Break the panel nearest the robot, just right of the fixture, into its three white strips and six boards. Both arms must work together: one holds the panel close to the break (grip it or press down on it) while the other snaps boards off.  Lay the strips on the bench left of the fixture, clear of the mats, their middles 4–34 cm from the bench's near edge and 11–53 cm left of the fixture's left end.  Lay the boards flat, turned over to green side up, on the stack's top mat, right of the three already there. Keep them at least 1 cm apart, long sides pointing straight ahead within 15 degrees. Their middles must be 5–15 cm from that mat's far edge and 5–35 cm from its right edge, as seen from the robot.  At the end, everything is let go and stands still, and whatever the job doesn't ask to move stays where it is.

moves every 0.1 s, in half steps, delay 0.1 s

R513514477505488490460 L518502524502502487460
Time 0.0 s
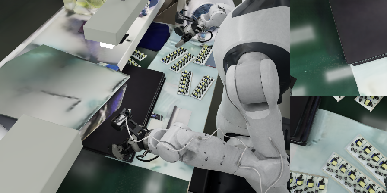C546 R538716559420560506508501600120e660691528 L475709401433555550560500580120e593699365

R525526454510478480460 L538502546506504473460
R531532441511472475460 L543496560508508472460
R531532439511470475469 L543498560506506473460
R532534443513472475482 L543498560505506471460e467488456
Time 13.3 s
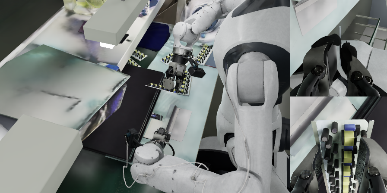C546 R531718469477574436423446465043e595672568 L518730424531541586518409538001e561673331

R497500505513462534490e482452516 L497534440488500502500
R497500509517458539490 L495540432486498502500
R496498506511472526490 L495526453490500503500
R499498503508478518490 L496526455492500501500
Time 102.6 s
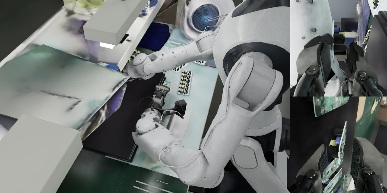C546 R454740510420555526448416517030e576700521 L522723478535502594496600499016e538689357

R546470512499492503500
R544466538497486503500
R544464557499486504500
R526476536499490504500
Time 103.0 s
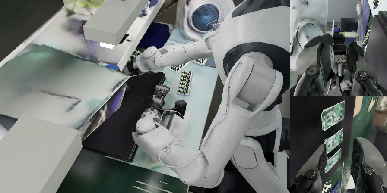C546 R462734514418554520448416514030e585702529 L522723478535502594496600499016e538689357

R530484534499486503500
R542480539499478503500
R546476557501480504500
R547478541499476504500 L468500500497488497490
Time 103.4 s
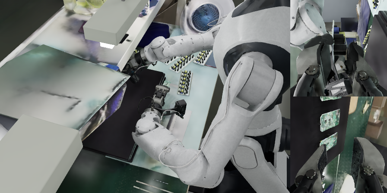C546 R469730521415552508448415508030e595700541 L522723478535502594496600499016e538689357

R549480528499472504500 L439500499492476494490
R541486522499478504500 L442500496491478497490
R536486513499478504500 L444500497492480496490
R540486506499472504500 L434502498490476495490
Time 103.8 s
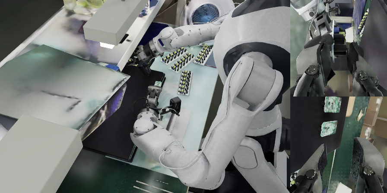C546 R479727526414549489451413499030e607693555 L510723478520507598501600493016e538687355

R535488510501478504500 L441502498492478496490
R535490505501478504500 L442500496492478496490
R539488496499472504500 L434504496490474495490
R535492503499476504500 L440502496492478496490
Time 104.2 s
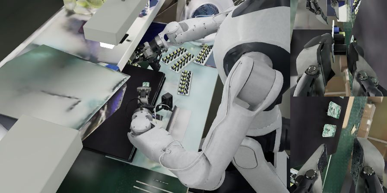C546 R486724526415546475454411492030e613687561 L498724478506513599505599487016e538687354

R534492500499478504500 L440504496492480496490
R537494498501474504500 L429506496491476497490
R536496501501476502500 L432502497493476498490
R534494501501478502500 L434504498492478496490
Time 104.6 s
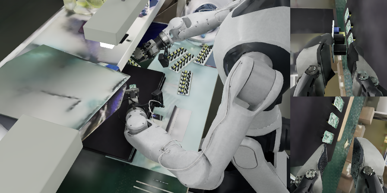C546 R494723526421543457460410484030e618680566 L483726476488520597511598481016e537687355

R535490499499474504500 L430506498492476494490
R532490502499476504500 L432502497492476496490
R533492504501476504500 L434506498492476496490
R537488498499472504500 L428508498491474497490
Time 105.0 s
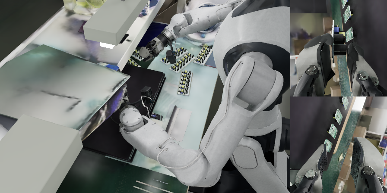C546 R500721525428540444466409478030e620676568 L471728475474527593518596477016e536687357

R530490503499478504500 L439504499493478498490
R535490503501474504500 L439504501492476496490
R546488498499466504500 L431512501489470493490
R527492504499480504500 L457502504495480497490
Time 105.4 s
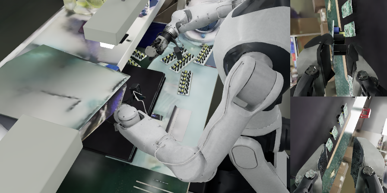C546 R509719524440537429474407473030e621673570 L457731474458535584525593474016e535689361

R506498506 L464502505493480498490
L453510503488470496490
L455506510490466495490
L461508511489466493490
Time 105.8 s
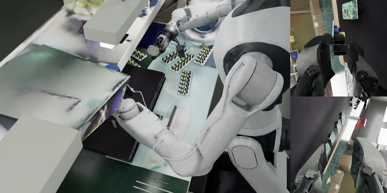C546 R511718525443537426477407472030e620672570 L448733474444542571533590473016e534691368

L470510512489468493490
L473508513489468493490
L475510512487466494490
L475508514487466494490
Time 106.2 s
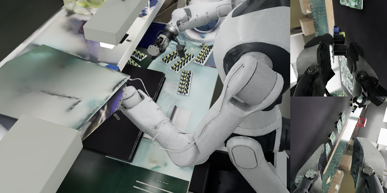C546 R511718525443537426477407472030e620672570 L441736475431552551545586474016e534695379

L482518514492478496490
L485522511497488499490
L488526502497492499490
L494518506497494499490
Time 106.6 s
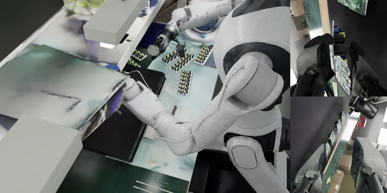C546 R511718525443537426477407472030e620672570 L437740477426556537550583476016e533696390

L493514504
L494512506500496500490
L495510504
L497508505499498498490
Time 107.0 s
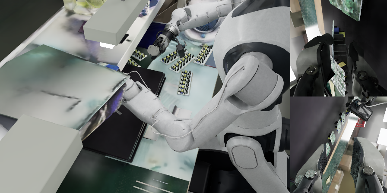C546 R511718525443537426477407472030e620672570 L436743477425556534552583477016e533696393

L495508504497496499490
L496510506
L499508503
L501508502
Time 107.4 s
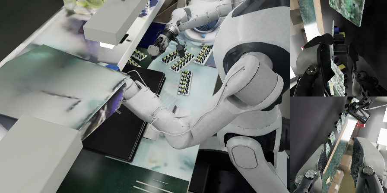C546 R511718525443537426477407472030e620672570 L434744478424557532552582478016e533696395

L503506501
L502506499
L504506499
L504506501
L504506501
L502506499
L502506499
L502506499
L502506499
L502506499
L502506499
L502506499
R500500500500500500540 L504504499499500498515
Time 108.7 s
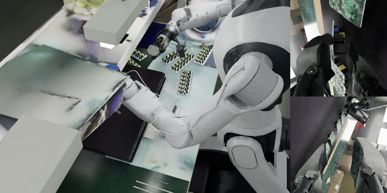C546 R511718525443537426477407472030e620672570 L434744478424557532552582478016e533696396

R500500500500500500540 L504504499499500498515
R500500500500500500540 L528492489500500500512
R500500500500500500540 L550476479
R500500500500500500540 L542480482
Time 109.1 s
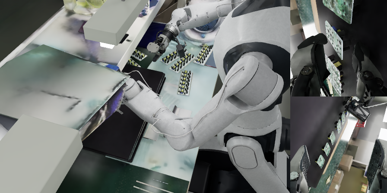C546 R511718525443537426477407472089e620672570 L440744476425558532553582477030e535697392

R500500500500500500531 L528464482
R500500500500500500515 L526444477
R500500500500500500505 L519446481
L524452475
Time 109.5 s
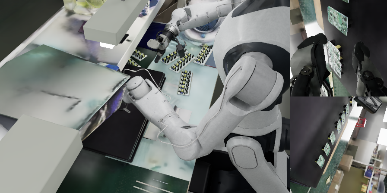C546 R511718525443537426477407472119e620672570 L446736472425558532553582477030e540700385

L527454468
L526456470
L513472483
L510478486
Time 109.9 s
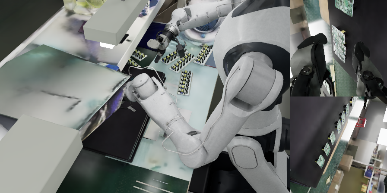C546 R511718525443537426477407472119e620672570 L451729467425558533553582477030e543700380

L511478484
L511476484
L510480484
L506482487
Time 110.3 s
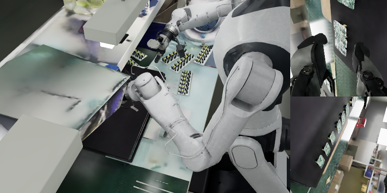C546 R511718525443537426477407472119e620672570 L453727465425558532553582477030e544701378

L505484490
L503486491
L503488491e493494485
L503488491e491492484
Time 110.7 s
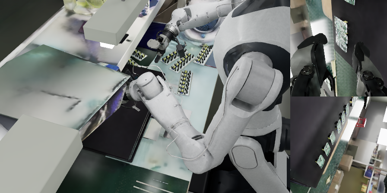C546 R511718525443537426477407472119e620672570 L455725463425558532554581477030e545701376

L502482493
L501484497
L499490498
L497494497
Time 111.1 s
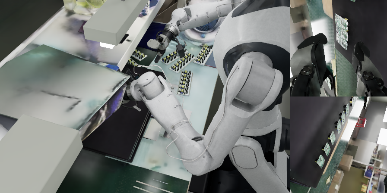C546 R511718525443537426477407472119e620672570 L456723462425558532553582477030e545700374

L497494497
L497494497
L497496499
hold
hold
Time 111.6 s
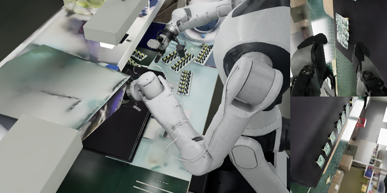C546 R511718525443537426477407472119e620672570 L456723462425557532553582477030e545700374

hold
hold
hold
hold
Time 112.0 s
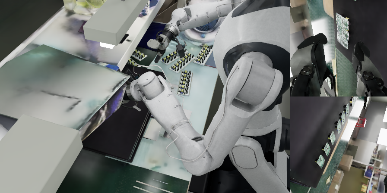C546 R511718525443537426477407472119e620672570 L456723462425557532553582477030e545700374

hold
hold
hold
hold
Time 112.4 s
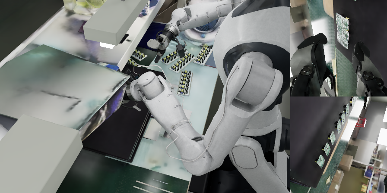C546 R511718525443537426477407472119e620672570 L456723462425557532553582477030e545700374

hold
hold
hold
hold
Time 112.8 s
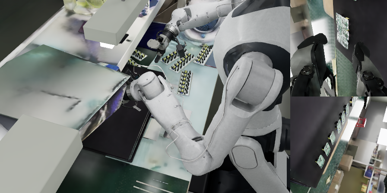C546 R511718525443537426477407472119e620672570 L456723462425557532553582477030e545700374

done
